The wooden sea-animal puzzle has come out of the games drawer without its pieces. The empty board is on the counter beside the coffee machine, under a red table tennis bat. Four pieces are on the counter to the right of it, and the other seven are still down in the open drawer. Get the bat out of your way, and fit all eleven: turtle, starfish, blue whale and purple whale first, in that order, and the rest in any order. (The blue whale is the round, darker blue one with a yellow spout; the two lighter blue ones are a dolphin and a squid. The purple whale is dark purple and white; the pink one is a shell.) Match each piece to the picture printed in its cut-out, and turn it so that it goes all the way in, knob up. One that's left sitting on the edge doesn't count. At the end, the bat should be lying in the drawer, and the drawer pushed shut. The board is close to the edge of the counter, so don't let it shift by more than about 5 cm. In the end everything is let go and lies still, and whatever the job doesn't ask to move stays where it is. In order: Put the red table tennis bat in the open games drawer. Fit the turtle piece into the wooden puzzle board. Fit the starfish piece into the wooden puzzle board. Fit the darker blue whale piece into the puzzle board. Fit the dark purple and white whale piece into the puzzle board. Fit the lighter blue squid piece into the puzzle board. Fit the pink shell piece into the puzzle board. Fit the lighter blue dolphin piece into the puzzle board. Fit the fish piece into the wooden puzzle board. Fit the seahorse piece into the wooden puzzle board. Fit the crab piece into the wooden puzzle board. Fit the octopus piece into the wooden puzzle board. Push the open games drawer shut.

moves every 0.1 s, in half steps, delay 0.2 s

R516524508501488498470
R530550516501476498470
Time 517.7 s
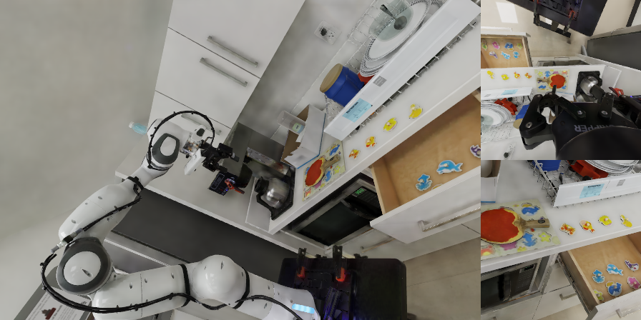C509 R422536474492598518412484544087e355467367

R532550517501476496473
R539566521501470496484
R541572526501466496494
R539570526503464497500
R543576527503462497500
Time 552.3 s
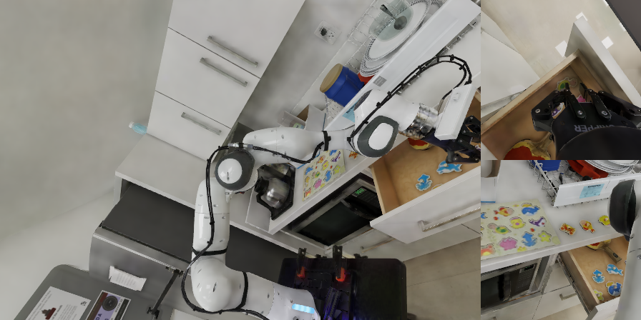C509 R536666387510595470409496458031e439532417

R516528504505506493500
R516524504505506493500
R515518506504504495500
R515514506504504495500
R515512506504504495500
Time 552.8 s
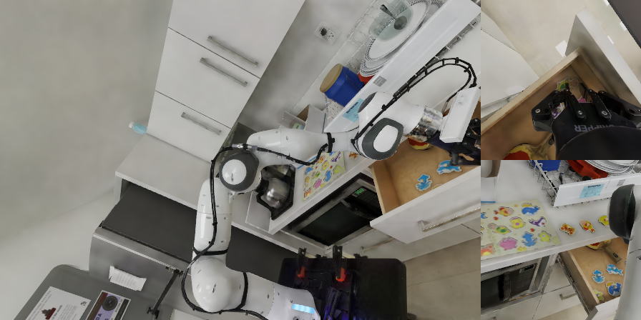C509 R537669387510595470409497459031e439535416

R513512505504506495500
R511510504504506495500
R510510502504504495500
R508508501
R504504501
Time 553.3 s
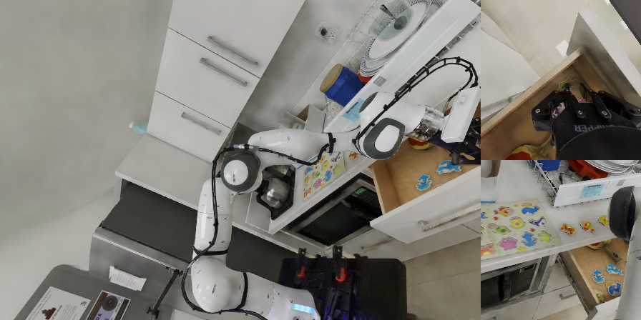C509 R538670387511595471408498460031e440536416

hold
hold
hold
hold
hold
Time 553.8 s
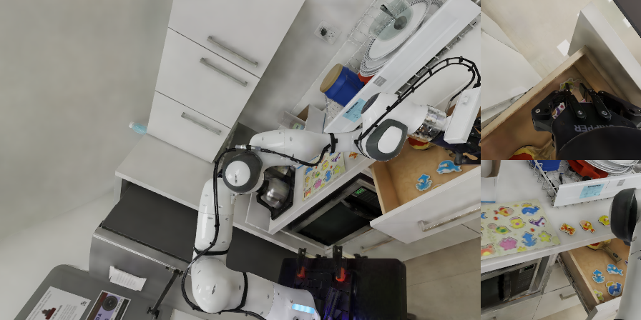C509 R539670387512595472408500460031e440536415

hold
R498466499
R498432499
R497392501
R490362498
R475360499498500506500
R465372497499498508500
R458412497498498510500
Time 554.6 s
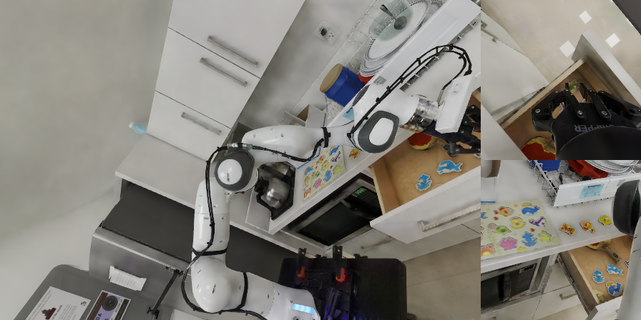C509 R544656388516595472408504462031e438529416

R458450492498496512500
R459476491496496511500
R464488488496496509500
R468490490495494509500
R471488491495494507500
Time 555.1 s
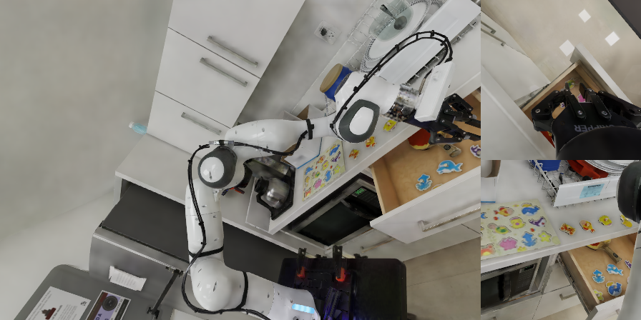C509 R542647389514595473407503463031e435520416

R477486493495496507500
R482486495
R490490498
R496494499
hold
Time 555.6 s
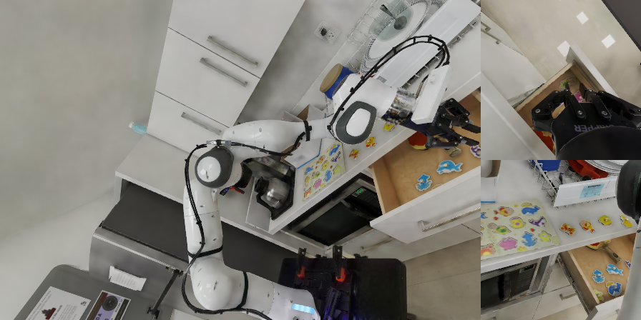C509 R538645388512595471408499461031e434518417

R503504499
R504504500
R504504500
R504504500
R504504500
R504504500
R504504500
R504504500
R504468500
R504432500
R504408501
R500396504
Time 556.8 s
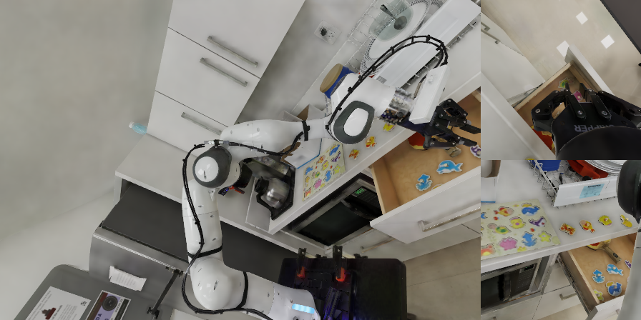C509 R538643387512595471408499461031e434516417

R493452506
R485512505
R482566502
R485598501
R497610501
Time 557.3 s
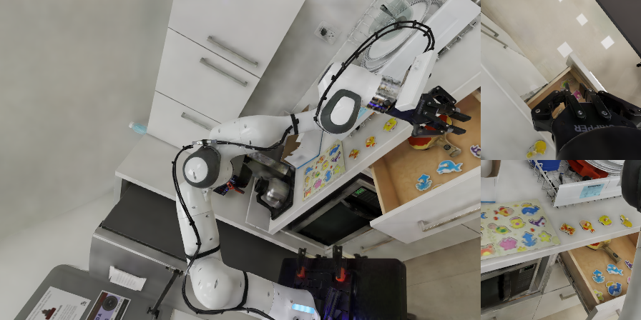C509 R539635387511595471408498461031e432513417

R508614501
R516610502504502495500
R522600504505504493500e532576482
R525590507505504491500
R525576507505506491500
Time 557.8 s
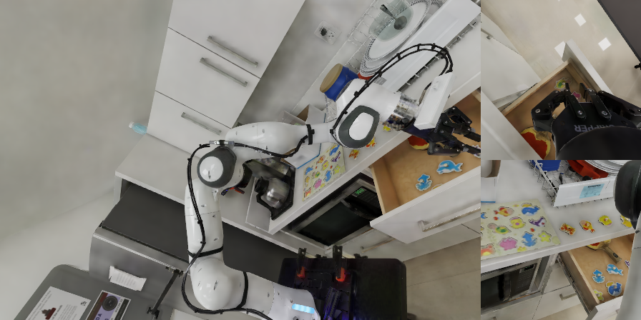C509 R535653387509595469409495458031e436522417

R526552506505504493500
R526544506505504493500
R525536507505504493500
R523536507505506493500
R521534506505506493500
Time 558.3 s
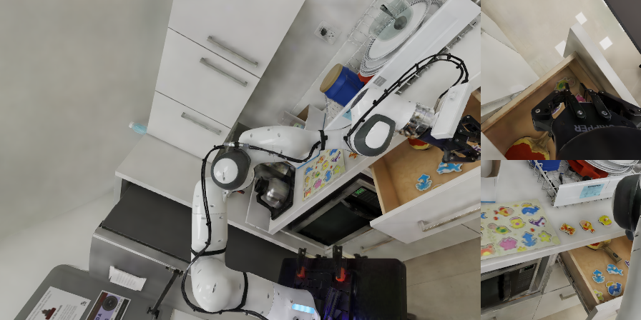C509 R536663387509595470409496458031e438529416

R519534505505506493500
R519532505505506493500
R519532505505504493500
R519530505505504493500
R519524507505504493500
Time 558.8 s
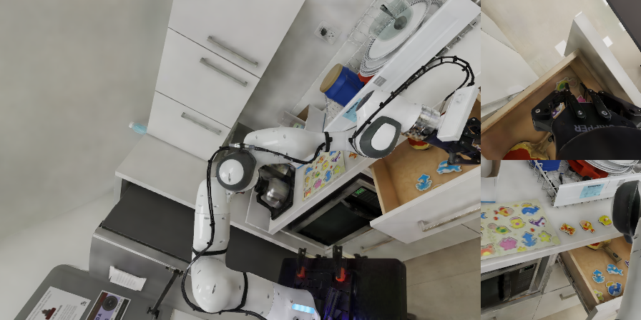C509 R536667387509595470409496459031e439533416

R519518507505506493500
R519514507505506493500
R517512506505506493500
R517512506505506493500
R515512506505506493500
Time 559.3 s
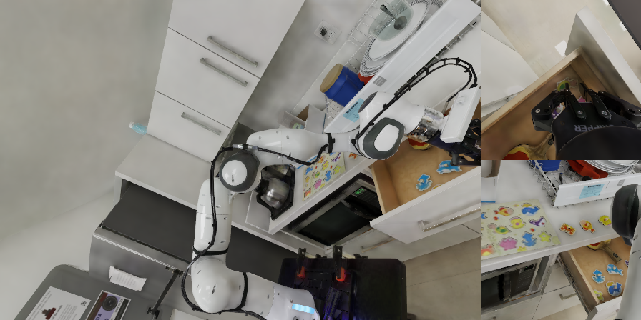C509 R536669387509595470409496458031e440535415

R514510503505504493500
R510508502
R506504502
hold
hold
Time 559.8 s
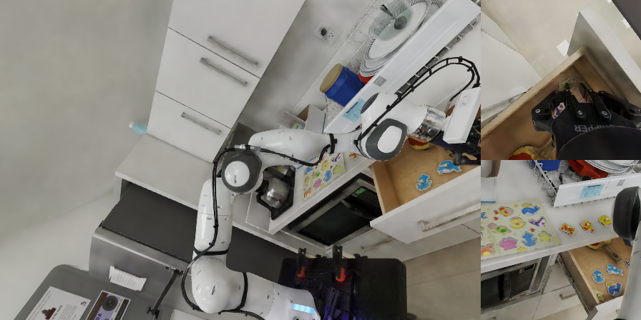C509 R538670387512595472408500460031e440536414

hold
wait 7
R496466499
R496432499
R496392499
R490362498
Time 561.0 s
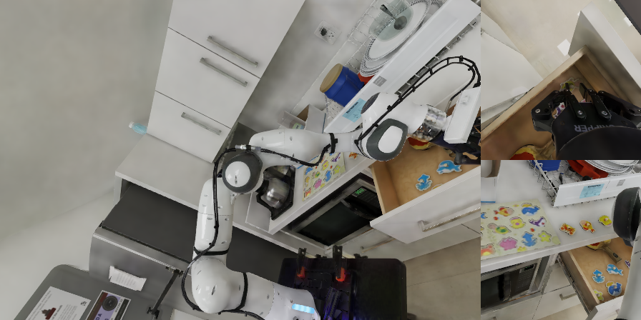C509 R540669388513595472408501461031e440534414

R479362498498500506500
R468372499499500508500
R463414496498498510500
R462450494498498510500
R463478490496498509500
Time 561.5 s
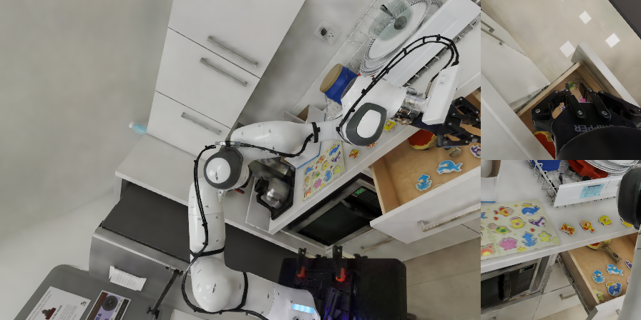C509 R543648389515595473408504462031e437523415

R468490488496498509500
R473492487495496507500
R478490490495496507500
R481488493496498505500
R487488495
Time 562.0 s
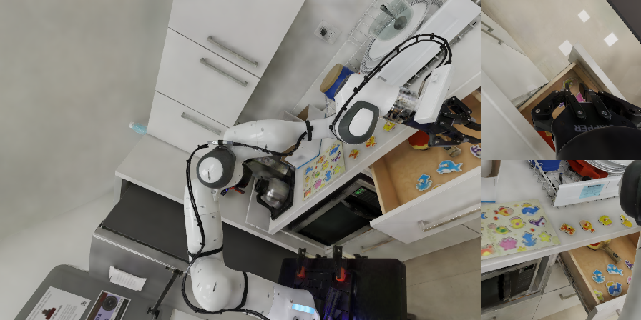C509 R540647388513595472408501461031e435519416

R492490499
R496494499
hold
hold
R504504500
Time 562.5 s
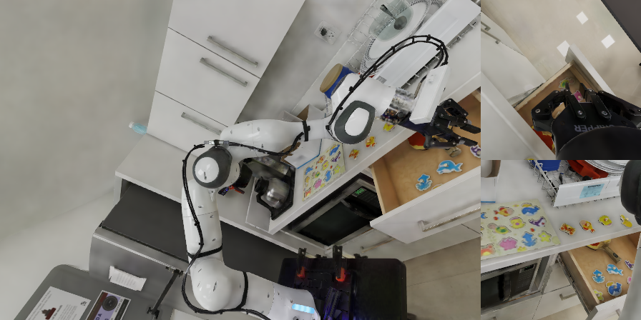C509 R538645388512595472408499461031e434516416

R504504500
R504504500
R504504500
R504504500
R504504500
R504504500
R504468500
R504432500
R504408501
R498396506
R491452507
R485512505
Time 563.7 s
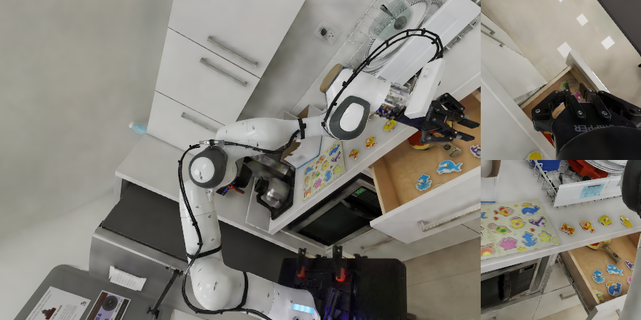C509 R540636387513595471408500461031e433514416

R482566502
R487598501
R497612501
R508614501
R516612502504502495500
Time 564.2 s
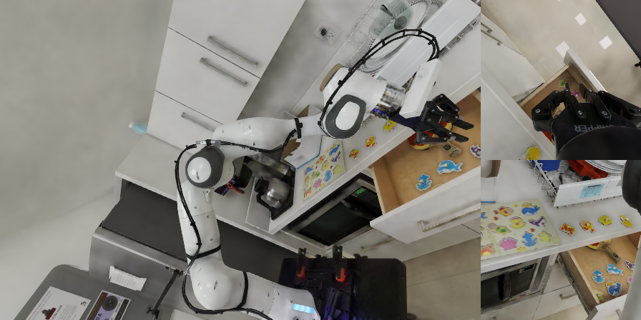C509 R536642387510595470408497460031e433515416

R522602504504502495500
R525590507507502494500
R527578508507504494500e527564480
R527556508507504494500
R525546507505504493500
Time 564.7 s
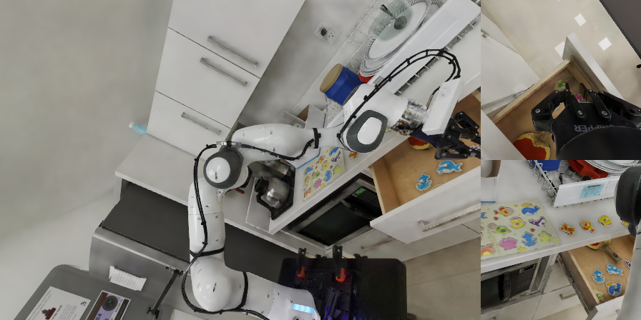C509 R535659387509595469409496459031e437525416

R526538506505502493500
R523536507505502493500
R521536506504502495500
R520534503504502495500
R520534503504502495500
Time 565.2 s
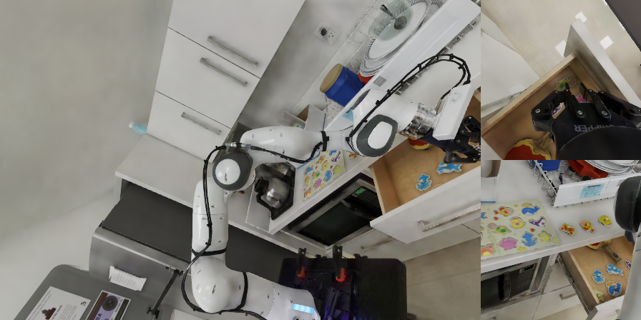C509 R536665387510595470409496460031e439530415

R520534503504502495500
R519532505505502493500
R519526505505502493500
R518520505505504493500
R518514505504504495500
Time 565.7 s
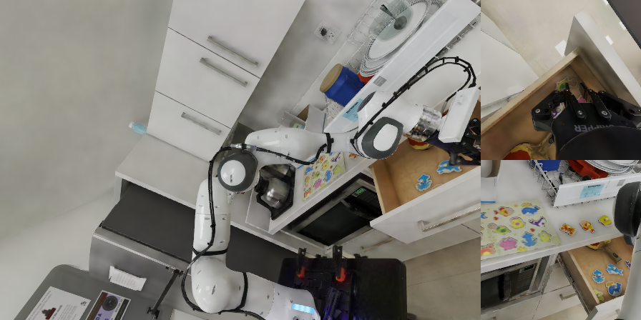C509 R536668387510595470409496459031e440533415

R518510505504504495500
R518510505504502495500
R516510504504502495500
R514512503
R510510502
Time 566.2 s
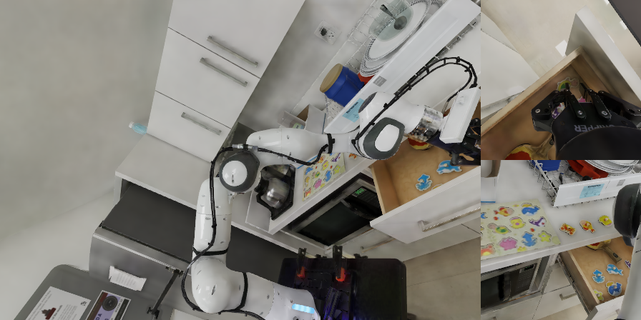C509 R537669387510595471408498460031e440534414

R506506502
R503502503
hold
hold
hold
